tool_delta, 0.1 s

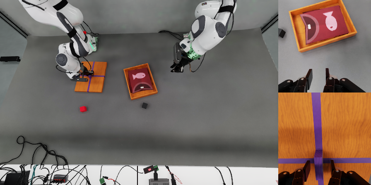R -467 901 496, 2 97 23, -100 0 6, 44. L 206 723 432, -38 93 1, 4 1 100, 31. Camera 941, -4 94 34, 100 4 0

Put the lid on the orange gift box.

R500500500500500500496 L500500500500500500499
